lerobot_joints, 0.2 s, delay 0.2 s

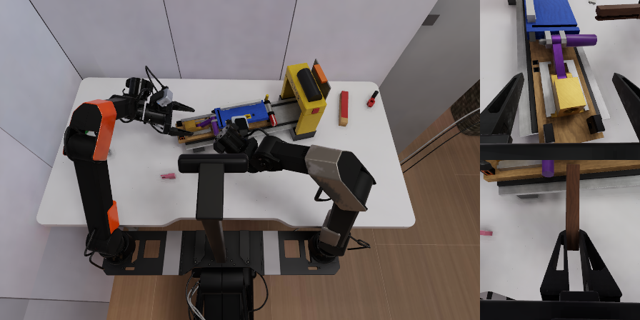R joints 61 100 -75 30 -25 43, 250 -36 134, 60 24 -77, 22 -97 -14, 13. L joints -11 118 -76 16 -68 52, 369 105 109, 1 -94 -34, -99 -5 13, 96. Camera -178 -37 896, 46 -2 -89, -1 -100 2
{"right_j1.pos": 60.9, "right_j2.pos": 100.2, "right_j3.pos": -74.7, "right_j4.pos": 29.5, "right_j5.pos": -25.3, "right_j6.pos": 42.6, "right_grip.pos": 14, "left_j1.pos": -10.8, "left_j2.pos": 118.5, "left_j3.pos": -76.1, "left_j4.pos": 16.4, "left_j5.pos": -68.0, "left_j6.pos": 52.3, "left_grip.pos": 99}

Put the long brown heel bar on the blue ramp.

{"right_j1.pos": 63.6, "right_j2.pos": 104.7, "right_j3.pos": -75.7, "right_j4.pos": 28.3, "right_j5.pos": -32.5, "right_j6.pos": 40.8, "right_grip.pos": 0, "left_j1.pos": -10.9, "left_j2.pos": 118.9, "left_j3.pos": -76.3, "left_j4.pos": 16.8, "left_j5.pos": -68.2, "left_j6.pos": 52.9, "left_grip.pos": 100}
